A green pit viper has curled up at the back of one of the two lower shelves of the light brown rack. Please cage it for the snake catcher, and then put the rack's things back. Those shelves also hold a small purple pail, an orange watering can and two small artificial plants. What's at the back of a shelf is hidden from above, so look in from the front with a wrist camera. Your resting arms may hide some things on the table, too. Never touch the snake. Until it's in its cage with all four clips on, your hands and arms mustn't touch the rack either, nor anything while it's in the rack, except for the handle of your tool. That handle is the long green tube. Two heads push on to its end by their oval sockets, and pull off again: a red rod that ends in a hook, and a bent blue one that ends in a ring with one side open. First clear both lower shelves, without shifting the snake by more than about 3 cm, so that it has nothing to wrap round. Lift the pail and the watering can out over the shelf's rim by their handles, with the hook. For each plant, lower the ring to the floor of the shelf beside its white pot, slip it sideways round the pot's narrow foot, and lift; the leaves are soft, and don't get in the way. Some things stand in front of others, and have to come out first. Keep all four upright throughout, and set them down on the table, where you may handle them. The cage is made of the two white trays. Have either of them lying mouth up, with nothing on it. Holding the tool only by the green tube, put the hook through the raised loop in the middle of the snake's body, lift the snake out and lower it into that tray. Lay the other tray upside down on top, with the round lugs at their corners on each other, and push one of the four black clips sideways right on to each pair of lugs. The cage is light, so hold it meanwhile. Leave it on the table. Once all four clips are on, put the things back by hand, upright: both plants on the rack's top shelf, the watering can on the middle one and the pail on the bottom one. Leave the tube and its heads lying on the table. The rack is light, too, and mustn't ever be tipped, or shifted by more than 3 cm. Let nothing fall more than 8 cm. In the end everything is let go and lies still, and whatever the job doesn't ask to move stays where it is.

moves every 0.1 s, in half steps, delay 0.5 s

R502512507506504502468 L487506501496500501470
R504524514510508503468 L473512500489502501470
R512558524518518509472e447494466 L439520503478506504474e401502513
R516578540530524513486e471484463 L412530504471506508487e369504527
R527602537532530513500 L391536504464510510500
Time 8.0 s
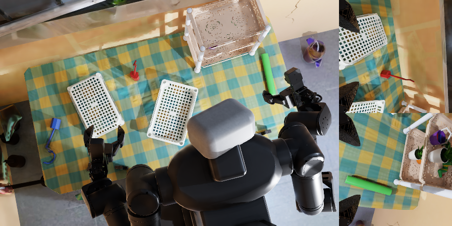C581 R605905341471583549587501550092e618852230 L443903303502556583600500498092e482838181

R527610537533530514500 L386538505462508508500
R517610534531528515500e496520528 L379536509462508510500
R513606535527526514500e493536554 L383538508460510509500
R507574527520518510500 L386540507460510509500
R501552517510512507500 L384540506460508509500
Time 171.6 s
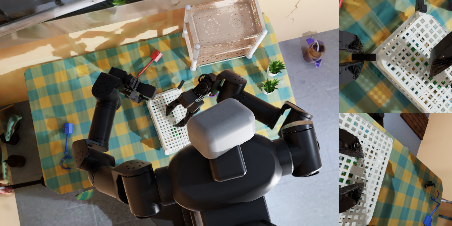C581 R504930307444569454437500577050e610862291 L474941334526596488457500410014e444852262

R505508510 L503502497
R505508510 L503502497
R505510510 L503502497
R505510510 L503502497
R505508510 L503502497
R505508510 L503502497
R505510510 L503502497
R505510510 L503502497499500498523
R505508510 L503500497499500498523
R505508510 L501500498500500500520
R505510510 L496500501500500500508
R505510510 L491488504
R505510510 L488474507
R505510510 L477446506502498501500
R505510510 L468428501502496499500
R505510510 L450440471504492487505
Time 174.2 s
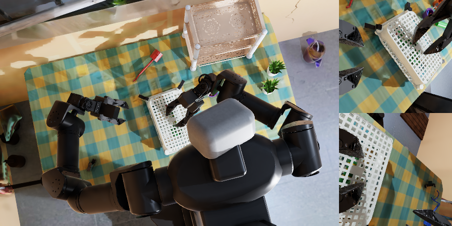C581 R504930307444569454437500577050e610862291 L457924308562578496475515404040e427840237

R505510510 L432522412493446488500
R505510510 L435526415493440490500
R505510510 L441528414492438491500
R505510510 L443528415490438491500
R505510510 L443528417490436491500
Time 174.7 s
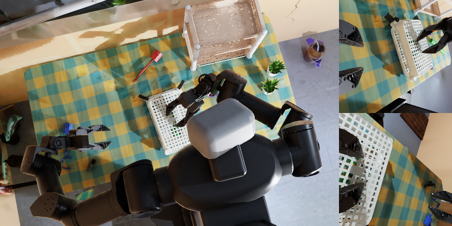C581 R504930307444569454437500577050e610862291 L439925285572564526521515403040e426834219

R505510510 L444528421492438491500
R505510510 L447528422492442491500e549508445
R505510510 L460520445493458494500
R505510510 L473510465497472497500
R505510510 L483502487500488500500
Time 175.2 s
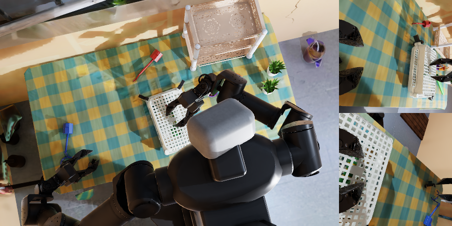C581 R504930307444569454437500577050e610862291 L424932266553560559571506430040e432833205

R505510510 L495500494
R505510510 L495498503
R505510510 L494496505
R505510510 L495498503
R505510510 L494498505
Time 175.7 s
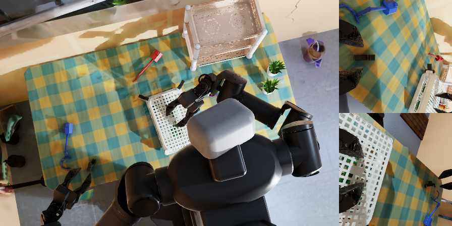C581 R504930307444569454437500577050e610862291 L417936255538560570588500452040e439835197

R505510510 L495498503
R505510510 L497498503
R505510510 L497498503
R505510510 L497498503
R505510510 L497498503
R505510510 L495498503
R505510510 L496498501
R505510510
R505510510
R505510510
R505510510 L501504504
R505510510 L502510507
R505510510 L509524513500498500500
R505510510 L514536517
R505510510 L517540521500496500500
R505510510 L514538523e514532525
R505510510 L512528516
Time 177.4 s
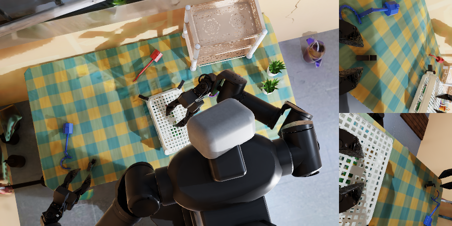C581 R504930307444569454437500577050e610862291 L417937257537561570588501452040e440837199

R505510510 L507518512
R505510510 L504510507500498500460
R505510510 L503504503500498500460
R505510510 L504502499499500498469
R505510510 L503502497498500499488
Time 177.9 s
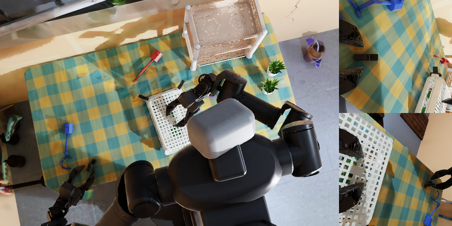C581 R504930307444569454437500577050e610862291 L420945260536561571589501454040e442842203

R505510510 L502502499500500500487
R505510510 L502502499500502500487
R505510510 L502490501
R505510510 L502478501
R505510510 L511456499496498501490
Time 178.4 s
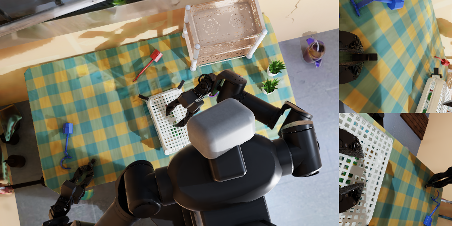C581 R504930307444569454437500577050e610862291 L420946261535561571589501455013e443843204

R505510510 L523444500493498502490
R505510510 L568452503484498504490
R505508510 L596472507477492508490
R505510510 L628478510473494507490e483390464
R505510510 L630480511471494506490e492422477
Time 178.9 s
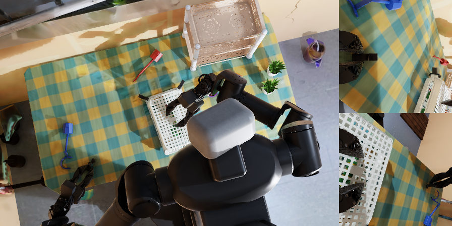C581 R504930307444569454437500577050e610862291 L420942262533562571590501457013e440835199

R505510510 L625478515473494509490
R505510510 L627478516474496509490
R505510510 L627480514475500507490
R505510510 L629482508473504507490
R505510510 L626482509475508507490
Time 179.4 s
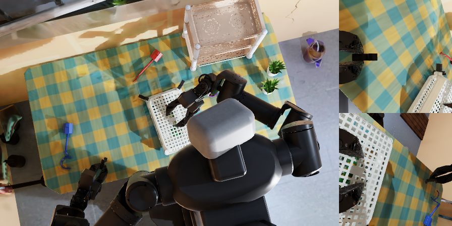C581 R504930307444569454437500577050e610862291 L441936263522578558594500465013e434811188

R505510510 L628482510477510508490e522604525
R505510510 L626484509477510508490e558638521
R505510510 L631484515478510504490
R505510510 L602502521487508502490
R505510510 L572518525494504500490
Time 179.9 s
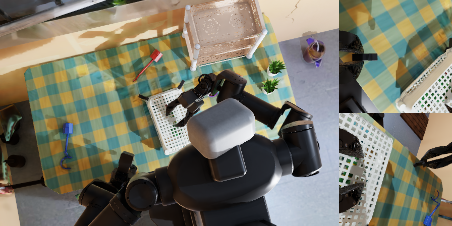C581 R504930307444569454437500577050e610862291 L469933263512593535594501465013e434814191

R505510510 L533526509
R505510510 L515524506e489510522
R505510510 L499514502e479498515
R505510510 L494506498
R505510510
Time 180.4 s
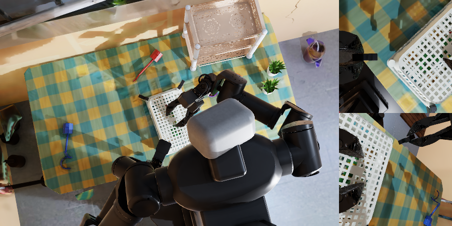C581 R504930307444569454437500577050e610862291 L494934263507599516591500458013e446841197

R505510510
R505510510
R505510510
R505510510
R505510510
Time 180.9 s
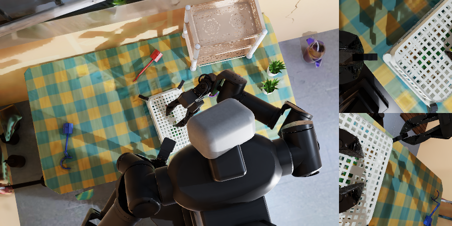C581 R504930307444569454437500577050e610862291 L495937263507599516591500458013e448845200

R505510510
R505510510
R505510510
R505510510
R505510510
R505510510 L503502503
R505510510 L505502506
R505510510 L508502515
R505510510 L512502522e499518525
R505510510 L510506522502500499490e486510527
R505510510 L502514515
R505510510 L501514504504502499490
R505510510 L501512502507500496490
R505508510 L499510496510500495490
R505508510 L498508493512500495490
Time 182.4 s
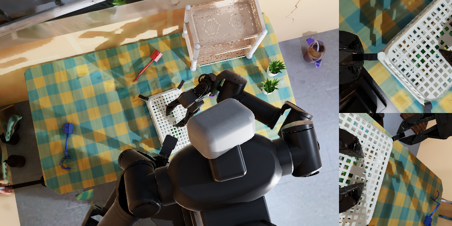C581 R504930307444569454437500577050e610862291 L497938267507598516591500458013e447846203

R505508510 L498508493512502495490
R505508510 L498508493512502495490
R505508510 L498508493512500495490
R505508510 L498508493512500495490
R505508510 L500506494512502495490
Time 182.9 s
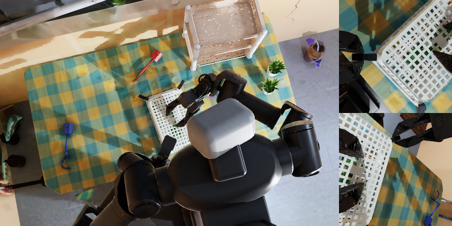C581 R504930307444569454437500578050e610862291 L498940269511596525591500459013e441842204

R505508510 L499506496512502495490
R505508510 L502504499510500495490
R505508510 L503502503507500496490
R505508510 L503502505
R505508510 L503502505503500497490
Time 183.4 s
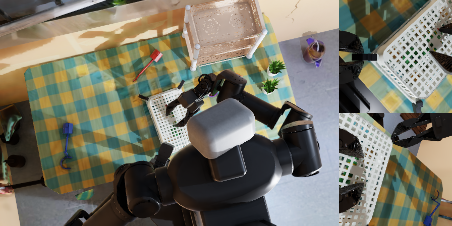C581 R504930307444569454437500578050e610862291 L498941270517592537591500458013e436835201

R505508510 L503500505
R505508510
R505508510
R505508510
R505508510
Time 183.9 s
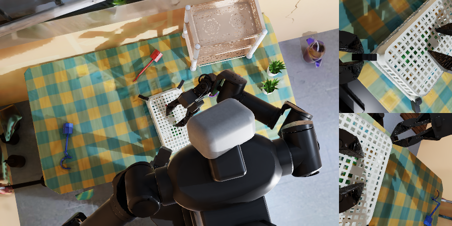C581 R504930307444569455437500578050e610862291 L499941270520589542591499458013e434832201

R505508510
R505508510
R505508510
R505508510
R505508510
R505508510
R505508510
R505508510
R505498510 L499500502502500501523
R505486510 L499500502502500501523
R527466506502510499526 L500500500499500502520
R543448502503520503526 L501500498499500502508
R579456494504536507520 L502490501
R604466484505548510508 L501482498
R628476476504552509500 L496462493
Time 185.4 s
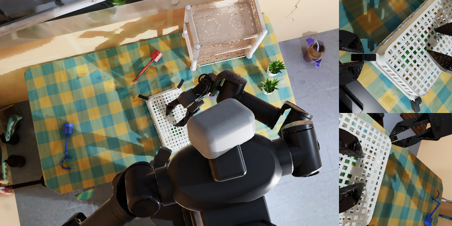C581 R505928307444570455438501579053e616860286 L498941271520588543591500458031e434831201

R628474475504552509500 L493444488
R630478475502552509500 L493436488
R631478473502552509500 L494436486
R632488484500552506500 L497452489
R628496489500550506500 L500470494
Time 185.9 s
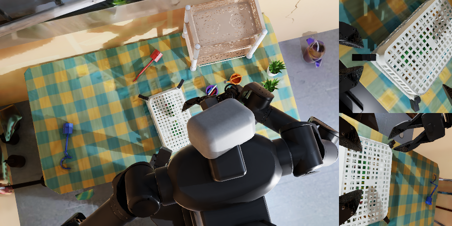C581 R528918304426565482471494596076e639849266 L498936269519588543591500458035e431828201

R626510509503552505500e499430408 L499486496
R625524522501552504500e479458415 L500494500
R616534544500552506500
R611542561502552507500
R608546573504552507500
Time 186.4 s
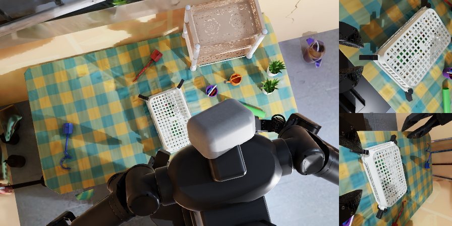C581 R557913301420556520518491598076e655827240 L497924267519588543591500458035e426820202

R604548578504552507500
R601550581504552507500
R599548583504552507500
R594544579504548509500e442566500
R589540576504544509500e441564508
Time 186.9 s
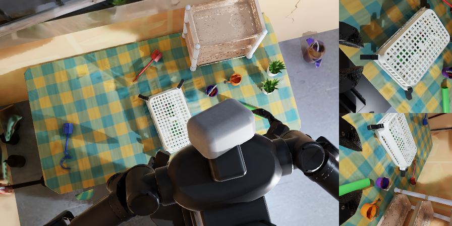C581 R583920311431550552558494582076e650824227 L497924267519588543591500458035e425819203

R566526559505534506500
R542514541504522501500
R520506525502510501500
R508502515
R502498509
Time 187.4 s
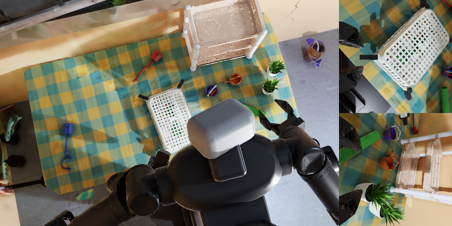C581 R607932329456544578587500548076e639836225 L497924267519588543591501458035e425819202

R502498507
R502498507
R502498507
R502498507
R502498509
